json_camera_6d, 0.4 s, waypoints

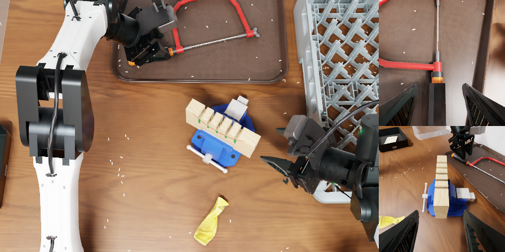R 155 37 773, -75 -27 61, 52 -81 28, 54. L -60 -178 958, 65 16 74, 25 88 -41, 55. Camera 897, -1 -34 -94
{"right": {"position": [0.155, 0.037, 0.773], "rotation": [-0.418, -0.522, -0.743, 0.517, -0.810, 0.278], "gripper": 0.054}, "left": {"position": [-0.060, -0.178, 0.958], "rotation": [0.712, -0.456, -0.533, 0.254, 0.876, -0.410], "gripper": 0.055}}

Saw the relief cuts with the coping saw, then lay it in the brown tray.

{"right": {"position": [0.155, 0.037, 0.773], "rotation": [-0.418, -0.522, -0.743, 0.516, -0.810, 0.278], "gripper": 0.055}, "left": {"position": [-0.062, -0.190, 0.931], "rotation": [0.705, -0.441, -0.554, 0.260, 0.889, -0.377], "gripper": 0.055}}
